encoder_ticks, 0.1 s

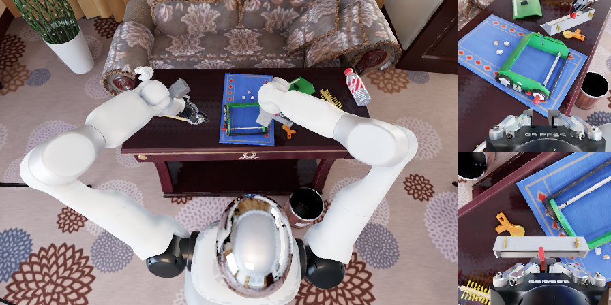R joints -102 -76 67 94 20 4 -57, 589 -126 146, 45 -21 -87, 46 89 2, 8. L joints 88 56 -44 -101 -105 19 37, 517 164 171, 31 -49 -82, -85 -53 0, 23. Camera -84 43 1054, 46 2 -89, 6 -100 1
890,1184,2815,3112,2281,2096,1402,8,3052,2680,1552,896,856,2263,2465,23

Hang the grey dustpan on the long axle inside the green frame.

880,1198,2861,3122,2219,2151,1425,0,3052,2680,1552,896,856,2263,2465,24
